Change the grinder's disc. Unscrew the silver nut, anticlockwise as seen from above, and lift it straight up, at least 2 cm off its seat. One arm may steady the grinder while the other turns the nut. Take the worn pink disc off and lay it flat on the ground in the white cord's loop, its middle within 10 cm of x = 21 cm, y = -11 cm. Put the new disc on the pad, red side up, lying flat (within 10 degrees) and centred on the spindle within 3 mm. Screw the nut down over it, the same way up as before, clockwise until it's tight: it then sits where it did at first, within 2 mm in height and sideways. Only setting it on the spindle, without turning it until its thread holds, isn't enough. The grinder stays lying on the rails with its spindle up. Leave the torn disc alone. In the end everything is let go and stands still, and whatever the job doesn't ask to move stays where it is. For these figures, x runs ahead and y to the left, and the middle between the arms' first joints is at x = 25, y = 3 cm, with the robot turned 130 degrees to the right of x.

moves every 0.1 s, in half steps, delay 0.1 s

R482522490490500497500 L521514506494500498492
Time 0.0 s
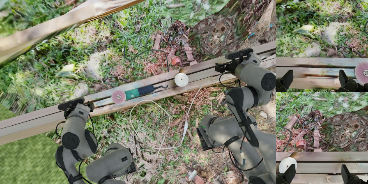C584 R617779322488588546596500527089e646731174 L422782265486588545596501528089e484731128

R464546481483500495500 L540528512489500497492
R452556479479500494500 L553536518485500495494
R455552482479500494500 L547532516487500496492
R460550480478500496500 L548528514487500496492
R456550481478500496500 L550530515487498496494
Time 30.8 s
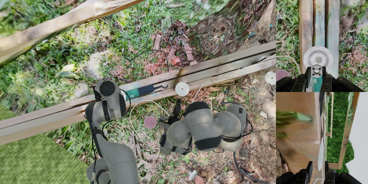C584 R570847276529506595500400506028e570729238 L467808278500600500474500597026e485710163

R504504516 L510500503
R503504511504500501500 L509500505
R502500507 L505498504
L504500501
hold
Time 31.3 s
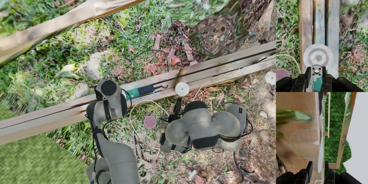C584 R571847279530503595500400503028e568731239 L469808279500600500474500597026e485710163

hold
R502500513
R507500525
R509502534
R509502532
R505502518
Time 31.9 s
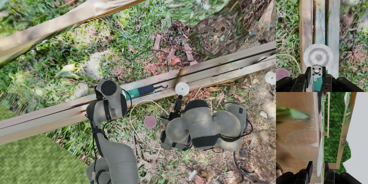C584 R572847283530502595500400502028e568730240 L469808279500600500474500597026e485710163

R503502505
R498500499498498499472
R498498499498498499472
R498480499500500500475
R499462498499500502485
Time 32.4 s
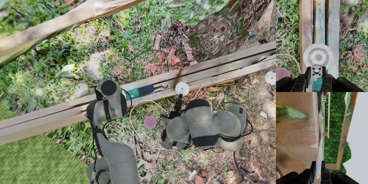C584 R572846285529503596500400503010e570729240 L469808279500600500474500597026e485710163

R500448494498500499494
R500450492
R503474497
hold
R503508503
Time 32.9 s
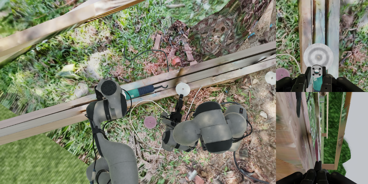C584 R572836283529503596500400503002e579720237 L469808279500600500474500597026e485710163

R499504502
hold
hold
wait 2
R488490492496494486498
R477482485492490471498
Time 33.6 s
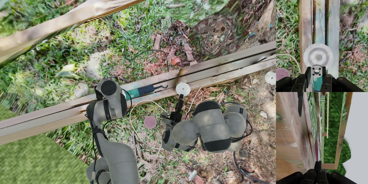C584 R572837283529503596498400504002e578721237 L469808279500600500474500597026e485710163

R474474482489488466498
R476476482490488464498
R478478483489488466498
R476478482489488466498
R474478484489488466498
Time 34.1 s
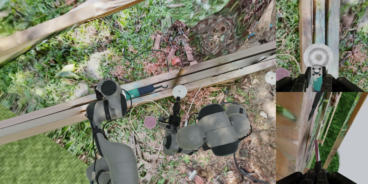C584 R565832279519505598465407511002e583717234 L469808279500600500474500597026e485710163

R474478484491488466498
R471482485492488464498
R471482485492488464498
R467482486492488464498
R465482483492488464498
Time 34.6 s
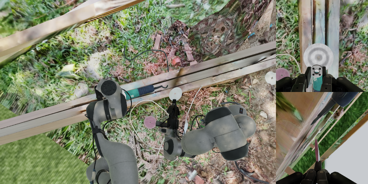C584 R557827274510508599434426512002e590713231 L469808279500600500474500597026e485710163

R463486485494488465498
R462488487494488465498
R460490488496488465498
R457488489496486465498
R453490488496486465498
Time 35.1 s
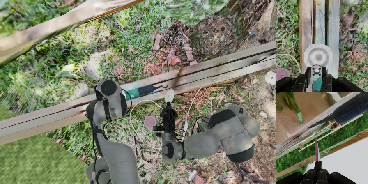C584 R547823270501511599412453506002e594711229 L469808279500600500474500597026e485710163

R453490488496486465498
R453492488498486464498
R455492489498486464498
R455494491500486465498
R454492493500486465498
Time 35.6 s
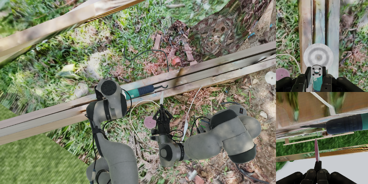C584 R535821267492514599401486494002e595711229 L469808279500600500474500597026e485710163

R456496493500486465498
R456496495500486465498
R456496495502484465498
R455496497502484465498
R457498498502484465498
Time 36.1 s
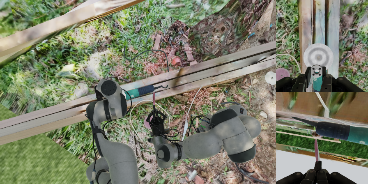C584 R523820265483517597404520480002e595711230 L469808279500600500474500597026e485710163

R456498499504484466498
R458498500504484466498
R458500500504484466498
R456498501506484466498
R457500504506484466498
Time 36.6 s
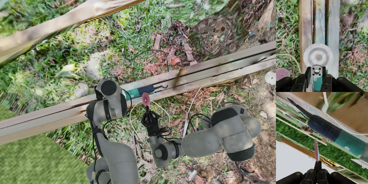C584 R512819264475520595420551468002e594711231 L469808279500600500474500597026e485710163

R457502504506484466498
R455502503508482467498
R455502503510482467498
R457506506508484467498
R454504507508484467498
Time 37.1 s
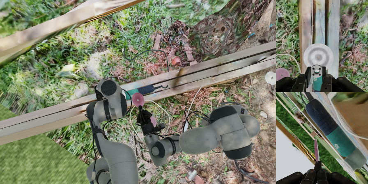C584 R501820265466522592447576462002e593712233 L469808279500600500474500597026e485710163

R452502507509482469498
R454506507511482470498
R453508509512482468498
R451506510512482468498
R453506509512482468498
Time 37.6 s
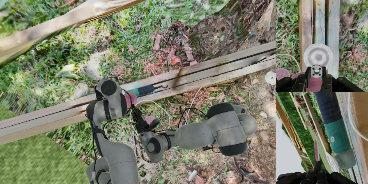C584 R488821266458524588479591465002e590713236 L469808279500600500474500597026e485710163

R456506508512482468498
R458506508510482472498
R471504506505488483498
R481506509503494490498
R483506509503496490498
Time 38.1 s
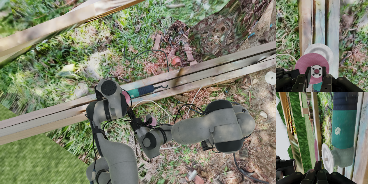C584 R479822268452527584505596472002e587715239 L469808279500600500474500597026e485710163

R480506513502496492498
R482506511502496494498
R488504507502496494498
R488504507502496494498
R487504509502496494498
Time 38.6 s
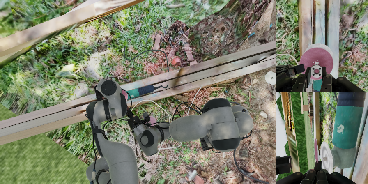C584 R475823270451528583512596475002e586716240 L469808279500600500474500597026e485710163

R487506509502496494498
R493504504
R496500501
hold
hold
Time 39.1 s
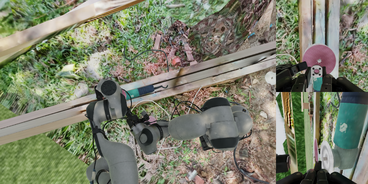C584 R473824272450529582516596476002e585717241 L469808279500600500474500597026e485710163

R499504498
R495508494
R495510494
R497508497
R498506499
R498506499
R498506499
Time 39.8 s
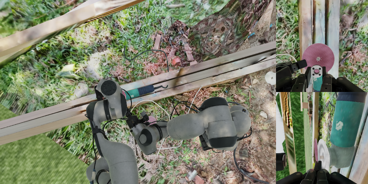C584 R473826271450529582516596476002e583718241 L469808279500600500474500597026e485710163

R499506502
hold
hold
hold
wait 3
R500498500500500500514
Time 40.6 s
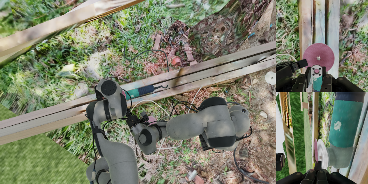C584 R473827271450529582516596476002e583718242 L469808279500600500474500597026e485710163

R500496500500500500508
R504496495500500500506
R507494490
R510494486
R512494487
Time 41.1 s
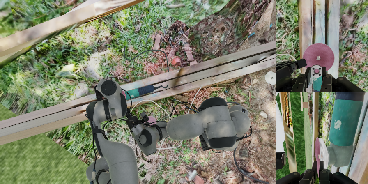C584 R473826270450529582516596476009e583718241 L469808279500600500474500597026e485710163

R516492482
R517492478
R517490478
R511494491
R510496495
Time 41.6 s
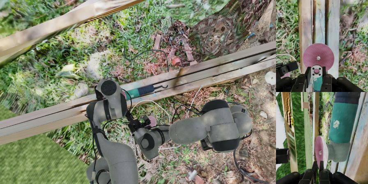C584 R476824265450529582516596476009e585716239 L469808279500600500474500597026e485710163

R511496493
R512496487
R512494487
R512494489
R511496491
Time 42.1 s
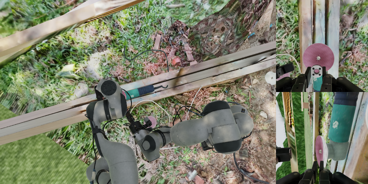C584 R477824262450529582516596476009e586715238 L469808279500600500474500597026e485710163

R507498496
R504500499
hold
hold
R511494497500502500506 L500530500
R521490494500502500506 L500560500499500502490
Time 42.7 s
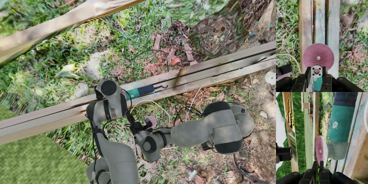C584 R478823262450529582516596476010e587715237 L469809279500600500474501597026e485710164

R519490493 L502556501
R519490493500500500505 L501550502
R516492494500500500505 L501548502
R516492494 L500554500499498502490
R519490493498500499506 L499534502
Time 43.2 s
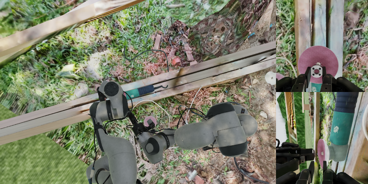C584 R482821260451528582515596476021e591713235 L470823278499600499474501597026e483708169

R521490492498500499506 L497512503
R526486489500500500510 L498512499500506500490
R528488490500500500505 L500514500500512500490
R516494494 L502508501500508500490
R512494495500498500506 L502504501500512500490
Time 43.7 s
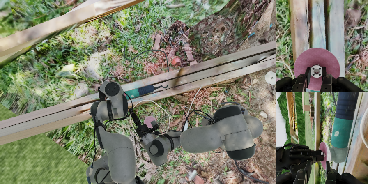C584 R488818258451528582515596476033e596710232 L469828278499600498478501598026e482707173

R514494496500500500506 L502504501500520500490
R517492493500500500506 L502506501501520498490
R510494495 L502504501501510498490
R509496497499500498505 L502502501502510501490
R511496497499500498505 L502502501502514501490
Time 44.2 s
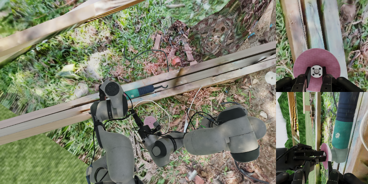C584 R490816257451528582515596476039e600709230 L469828278499600498492502600026e480707173

R514492496 L502504501500516500490
R514494494 L502504501501516498490
R509498497 L502504501501508498490
hold
hold
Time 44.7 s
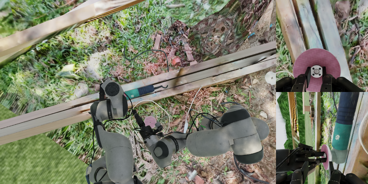C584 R493815256451529582515596476044e603708229 L469829279499600499503501600026e479706174

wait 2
L502502501500514500490
L502502501500530500490
L502502501500540500490
L502500501501544498490
L502500501501560498490
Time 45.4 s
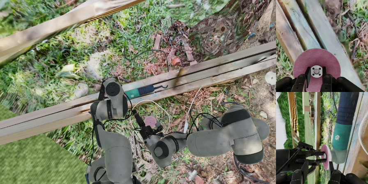C584 R493815256451529582515596475044e603708229 L469829279498600499527502596026e478706174

L502498501498574499490
L502498501498576499490
L499498502499576498490
L499498502499576498490
L499498502500578500490
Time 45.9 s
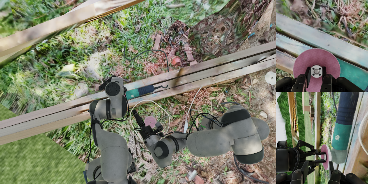C584 R493815256451529582515596475044e603708229 L469829278498600499583502556026e474705174

L500498500500572500490
L500500500501566498490
L500500500501536498490
L500500500500508500490
hold
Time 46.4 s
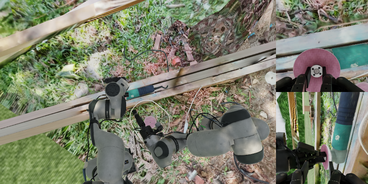C584 R493815256451529582515596475044e603708229 L469829279498600499600502509026e470705174

hold
L500498500500500500515
L500498500500500500515
L500476500500500500515
L499452502500500500507
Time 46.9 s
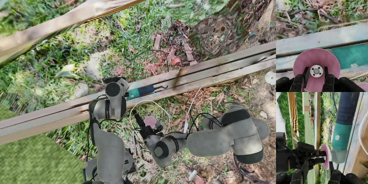C584 R493815256451529582515596475044e603708229 L469828279498600499600502508037e470705173

L500436500
L499440496
L499446496
L499444498
L499464498
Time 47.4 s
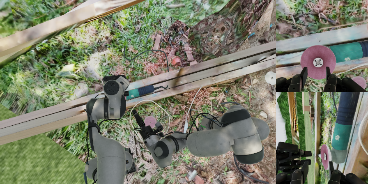C584 R493815256451529582515596475044e603708229 L469814279498600500600502509041e472706167

L499488498
L499504498
hold
hold
hold
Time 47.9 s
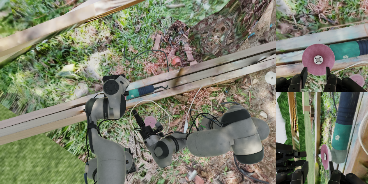C584 R493815256451529582515596475044e603708229 L469811279498600499600502508041e472707165

hold
hold
hold
hold
hold
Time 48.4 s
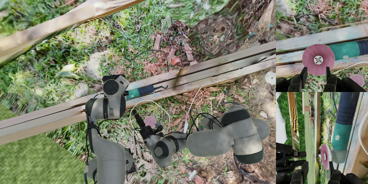C584 R493815256451529582515596475044e603708229 L469811279498600499600502508041e472707165

hold
hold
hold
hold
hold
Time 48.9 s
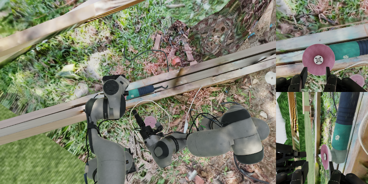C584 R493815256451529582515596475044e603708229 L469811279498600499600502508041e472707165

done
